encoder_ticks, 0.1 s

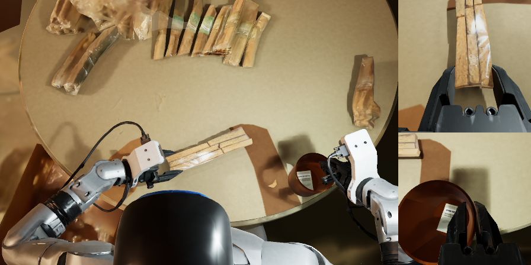R joints 33 -65 -24 -18 55 37 32, 216 -286 103, 63 31 -71, 36 -93 -9, 9. L joints -18 57 -48 -9 -36 6 -28, 238 38 37, 30 -82 -48, -94 -35 1, 41. Camera 2 -9 850, 36 -1 -93, -1 -100 1
2422,1312,1777,1846,2668,2469,2411,9,1842,2702,1497,1951,1638,2121,1726,41

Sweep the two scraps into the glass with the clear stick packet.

2496,1334,1714,1876,2644,2430,2452,0,1809,2691,1487,1995,1644,2107,1656,35
